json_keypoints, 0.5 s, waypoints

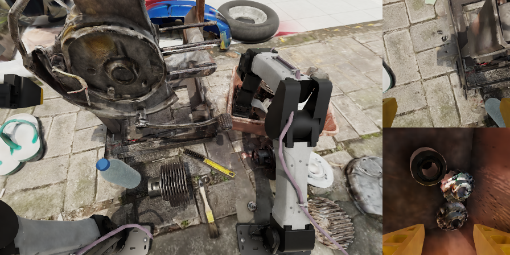R 412 -185 38, -30 12 -95, -92 22 32, 43. L 282 393 312, 48 -2 -88, -2 -100 2, 94. Camera 53 3 565, 51 1 -86, 0 -100 -1
{"right": {"points": [448.3, -199.4, 151.9, 441.3, -191.5, 28.2, 382.9, -177.7, 48.6]}, "left": {"points": [224.9, 395.5, 417.9, 281.2, 336.0, 313.4, 283.0, 449.9, 311.6]}}

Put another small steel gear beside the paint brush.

{"right": {"points": [448.7, -204.8, 142.9, 438.4, -194.0, 19.6, 380.5, -179.3, 42.3]}, "left": {"points": [224.8, 395.5, 418.1, 281.2, 335.9, 313.5, 283.1, 449.9, 311.8]}}
